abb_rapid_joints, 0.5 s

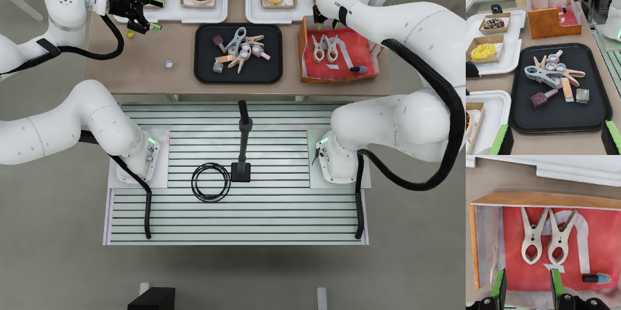R joints 11 -32 4 -149 2 119 9, 360 -307 161, 0 0 -100, 9 -100 0, 48. L joints -54 -58 59 -157 -21 127 96, 352 251 216, -2 -90 -44, -100 2 0, 88. Camera -315 8 1108, 22 1 -98, 1 -100 -1
T_ROB_R: MoveAbsJ [11.3,-32.1,4.1,-149.5,1.8,118.9,9.2], vmax, fine, tool0;
T_ROB_R: g_MoveTo 47.9;
T_ROB_L: MoveAbsJ [-54.4,-58.1,59.0,-157.4,-20.7,127.4,96.3], vmax, fine, tool0;
T_ROB_L: g_MoveTo 87.6;

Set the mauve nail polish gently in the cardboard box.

T_ROB_R: MoveAbsJ [15.9,-25.4,9.5,-143.8,4.2,120.1,13.0], vmax, fine, tool0;
T_ROB_R: g_MoveTo 48.5;
